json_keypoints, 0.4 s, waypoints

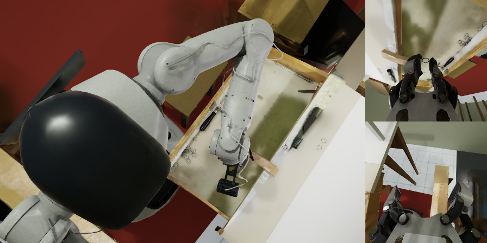R 461 -247 302, 82 12 -57, 16 -99 2, 120. L 296 215 229, 21 1 -98, -91 -36 -20, 17. Camera 220 23 1371, -13 17 -98, 79 61 0
{"right": {"points": [363.1, -261.6, 369.5, 449.8, -178.1, 300.0, 472.4, -316.4, 303.4]}, "left": {"points": [270.0, 213.9, 346.2, 278.7, 208.5, 225.2, 312.7, 221.9, 232.8]}}

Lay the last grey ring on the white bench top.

{"left": {"points": [380.9, 315.3, 370.2, 392.6, 314.8, 249.5, 423.8, 330.2, 257.7]}}
